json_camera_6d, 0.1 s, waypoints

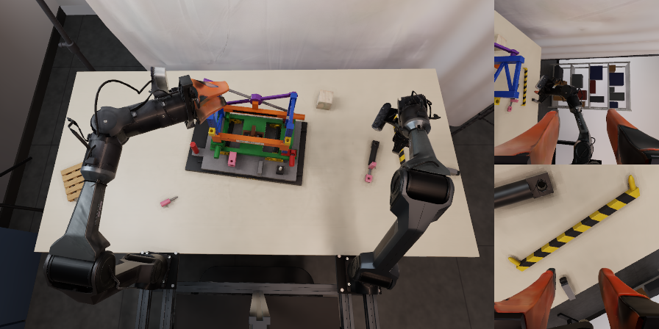R 502 -90 936, 43 24 87, 48 -88 0, 45. L -55 -143 615, 90 -34 26, 14 -35 -93, 43. Camera 980, -3 -33 -94
{"right": {"position": [0.502, -0.090, 0.936], "rotation": [-0.762, -0.421, 0.492, 0.483, -0.876, -0.001], "gripper": 0.045}, "left": {"position": [-0.055, -0.143, 0.615], "rotation": [-0.404, -0.874, 0.270, 0.138, -0.350, -0.927], "gripper": 0.043}}

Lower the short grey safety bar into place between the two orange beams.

{"right": {"position": [0.590, -0.024, 0.961], "rotation": [-0.810, -0.131, 0.572, 0.320, -0.916, 0.244], "gripper": 0.044}, "left": {"position": [-0.054, -0.143, 0.612], "rotation": [-0.394, -0.877, 0.276, 0.126, -0.349, -0.929], "gripper": 0.044}}
